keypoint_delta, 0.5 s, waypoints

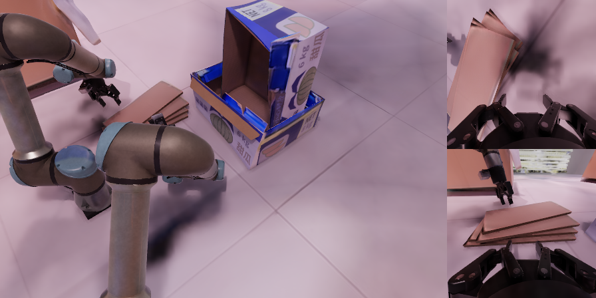R -295 952 897, -45 58 68, 84 1 55, 61. L -528 970 1092, 32 95 -7, -92 32 21, 88. Camera 1009, 0 76 64, 100 0 0

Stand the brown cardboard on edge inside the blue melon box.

R493521498491504485491501500 L500500500500500500500500500
